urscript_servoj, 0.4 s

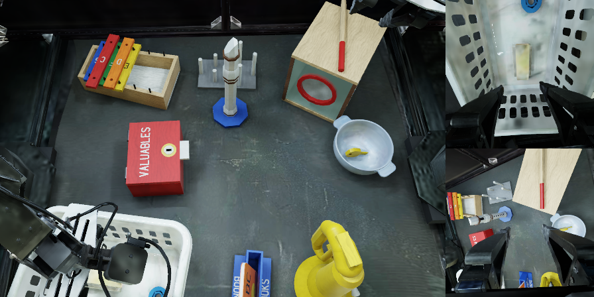R joints -19 -27 13 -19 81 87, 148 -211 332, 43 24 -87, -19 -92 -35, 45. L joints -38 -6 32 1 64 -31, -174 245 112, 2 0 -100, -99 14 -2, 52. Camera -296 21 770, 45 -1 -89, -2 -100 -1
servoj([-0.3260, -0.4732, 0.2305, -0.3328, 1.4117, 1.5259]) # right
rq_move(63) # right
servoj([-0.6652, -0.1100, 0.5634, 0.0137, 1.1223, -0.5477]) # left
rq_move(36) # left

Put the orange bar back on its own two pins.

servoj([-0.4857, -0.2672, 0.4964, 0.0417, 1.3131, -0.6046]) # left
rq_move(96) # left
